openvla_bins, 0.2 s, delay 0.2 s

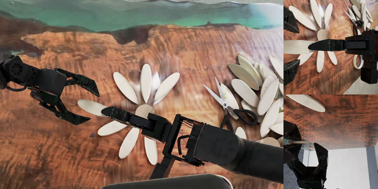R -90 43 1108, -90 -29 33, -26 -25 -93, 4. L -124 32 1118, 69 37 63, -36 92 -15, 59. Camera 1187, 0 -16 -99

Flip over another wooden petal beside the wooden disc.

128 128 128 128 128 128 0 128 128 128 128 128 128 60
